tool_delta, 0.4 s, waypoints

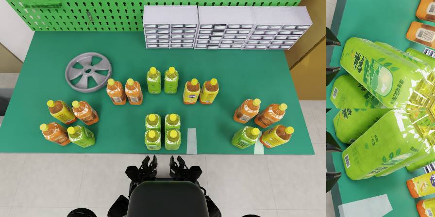R 57 986 124, -22 45 86, 91 42 1, 33. L -69 985 126, 20 45 87, 91 -42 1, 33. Camera 1034, -1 92 38, 100 1 0

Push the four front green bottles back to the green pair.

R495490504500500500499 L494510503500500500499
